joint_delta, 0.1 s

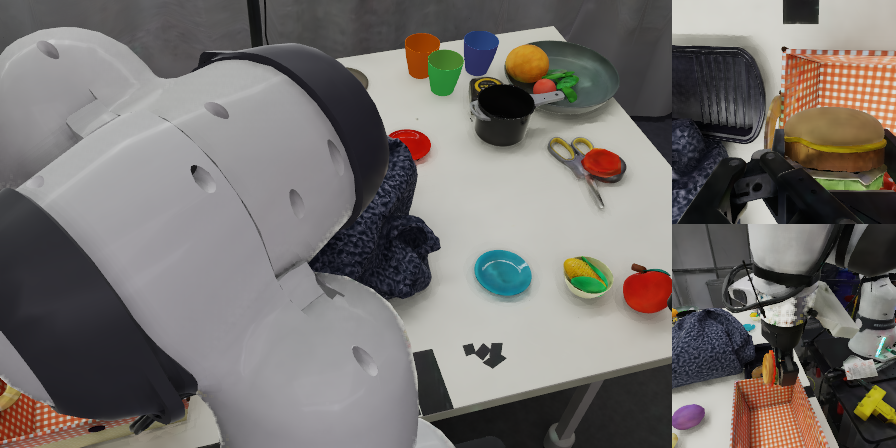R joints 17 -2 16 -145 -22 133 48, 369 178 176, 1 -32 -95, -2 95 -32, 68. Camera -175 33 965, 64 -17 -75, -25 -97 0

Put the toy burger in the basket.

R507509508523503466521460
